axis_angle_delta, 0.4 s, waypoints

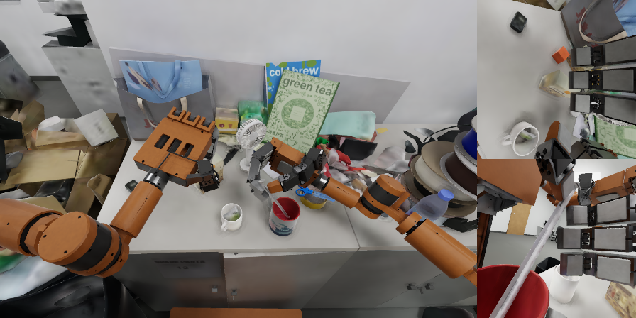R 427 -65 195, -90 42 -10, -39 -67 63, 12, tips -135 -60 124, -122 -84 120, -85 -98 113, -66 -125 102. L 485 87 194, 6 0 -100, 89 45 5, 32, tips -134 63 125, -128 101 124, -103 126 124, -80 151 112. Base. Head 0 46. Camera 85 1 656, 69 0 -72, 1 -100 1

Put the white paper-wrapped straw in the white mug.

right position: -0.1 0.0 -1.4; rotation: -0.84 -0.27 0.46 0.2; gripper: 1.1; thumb: 0.0 0.0 0.0; index: 0.0 0.0 0.1; middle: 0.0 0.0 0.0; ring: 0.0 0.0 0.0
left rotation: 0.15 -0.33 -0.93 0.1; gripper: 3.1; thumb: 0.0 0.1 -0.1; index: 0.0 0.0 0.0; ring: 0.1 -0.1 0.0
base: 0.0 0.0 0.0
head: 0.0 -0.1
